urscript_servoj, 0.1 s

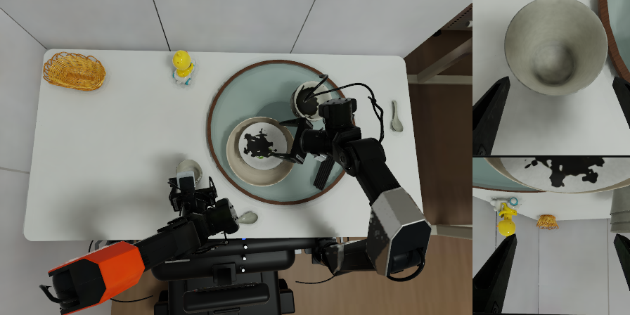R joints 16 104 -78 35 39 133, 325 -141 145, 22 70 -68, -95 31 0, 81. L joints -70 105 -69 40 43 -72, 212 86 89, 70 12 -70, 16 -99 0, 88. Camera 150 7 853, 17 -5 -98, -1 -100 5
servoj([0.2758, 1.8096, -1.3646, 0.6165, 0.6800, 2.3178]) # right
rq_move(25) # right
servoj([-1.2212, 1.8339, -1.1966, 0.7018, 0.7534, -1.2619]) # left
rq_move(4) # left

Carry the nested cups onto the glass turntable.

rq_move(22) # right
servoj([-1.1937, 1.8441, -1.1750, 0.6622, 0.7406, -1.2330]) # left
rq_move(1) # left
